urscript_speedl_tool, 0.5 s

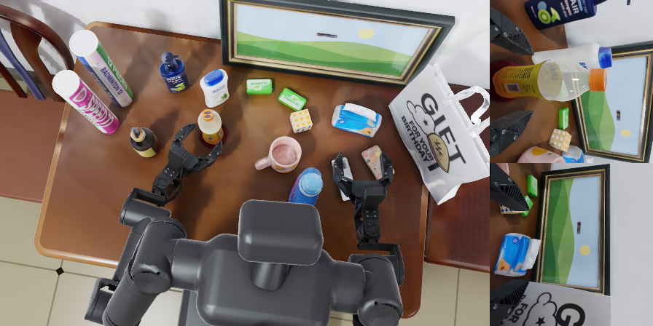R 316 1317 306, 1 24 97, 100 0 -1, 108. L -118 1445 387, 52 35 78, 83 -1 -55, 93. Camera 1534, -1 98 20, 100 1 0

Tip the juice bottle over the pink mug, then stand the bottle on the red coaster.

speedl(in_tool([0.000, 0.000, 0.000, 0.00, 0.00, 0.00]), a=5) # right
rq_move(0) # right
speedl(in_tool([0.012, 0.000, -0.094, 0.00, 0.00, 0.00]), a=5) # left
rq_move(34) # left
